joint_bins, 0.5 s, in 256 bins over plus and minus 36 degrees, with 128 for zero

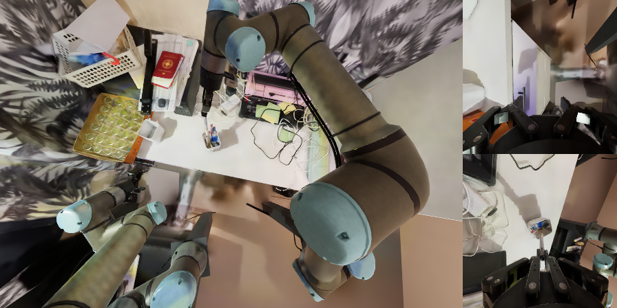R joints 108 -45 46 -74 -66 -65, 601 153 206, -40 30 -87, -89 9 44, 11. L joints 107 -72 144 -180 -103 -54, 387 498 -3, 35 -13 -93, -87 32 -37, 87. Camera 320 119 720, 18 -10 -98, -15 -99 7

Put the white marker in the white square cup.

137 122 134 113 121 111 0 128 128 128 128 128 128 254
